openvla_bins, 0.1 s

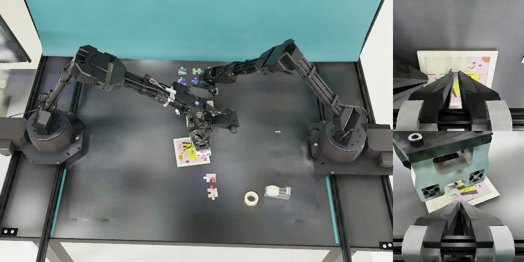R -12 14 1483, -24 96 -15, -97 -22 13, 0. L 9 49 1447, 0 55 84, 16 82 -54, 4. Camera 1254, 0 -56 -83

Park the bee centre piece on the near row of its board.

128 128 128 128 128 128 0 128 128 128 128 128 128 0
